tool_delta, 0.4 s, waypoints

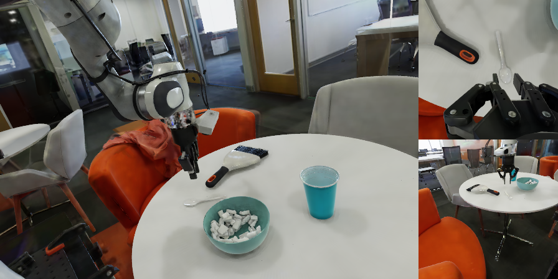R -142 428 733, 0 100 -2, -18 -2 -98, 32. Camera 535, -9 40 91, 98 22 0

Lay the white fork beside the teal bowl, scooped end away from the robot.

R512509576502500472499
